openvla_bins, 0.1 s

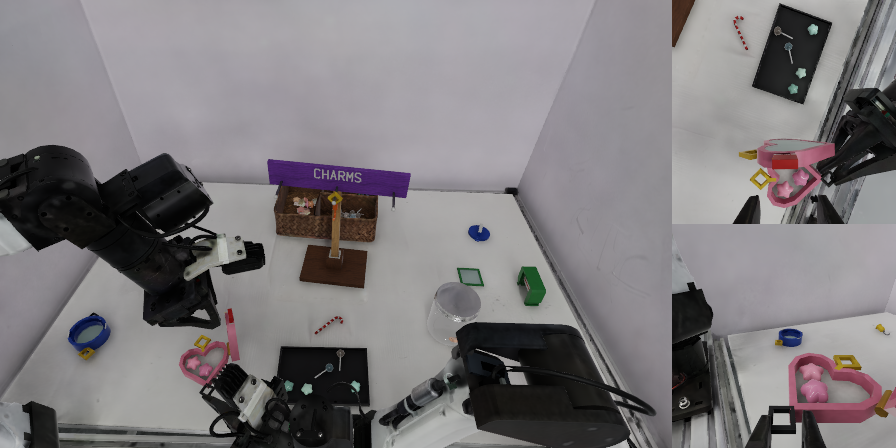R -174 245 545, -90 -27 34, 43 -62 65, 16. L -173 117 520, 33 63 71, 32 63 -70, 32. Camera 691, 2 -74 -67

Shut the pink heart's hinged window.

128 128 128 128 128 128 10 128 128 128 129 129 128 88
